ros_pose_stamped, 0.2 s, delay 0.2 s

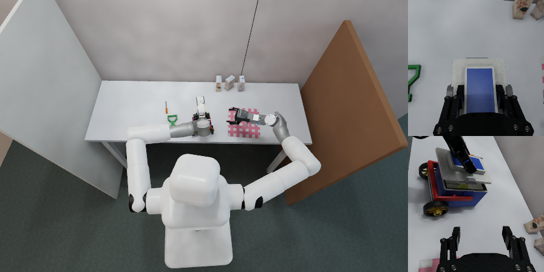R 530 -208 142, 43 80 -42, 86 -22 46, 65. L 546 -38 140, 77 3 -64, 7 -100 3, 48. Camera -180 -25 1245, 46 -2 -89, -3 -100 1
right_pose: {position: {x: 0.5300, y: -0.2085, z: 0.1421}, orientation: {x: -0.585, y: -0.608, z: -0.517, w: 0.146}}
right_gripper: {position: 0.0647}
left_pose: {position: {x: 0.5465, y: -0.0379, z: 0.1404}, orientation: {x: -0.905, y: -0.036, z: -0.423, w: 0.001}}
left_gripper: {position: 0.0481}

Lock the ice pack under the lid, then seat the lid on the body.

right_gripper: {position: 0.0649}
left_pose: {position: {x: 0.5560, y: -0.0376, z: 0.1368}, orientation: {x: -0.905, y: -0.039, z: -0.424, w: 0.022}}
left_gripper: {position: 0.0037}
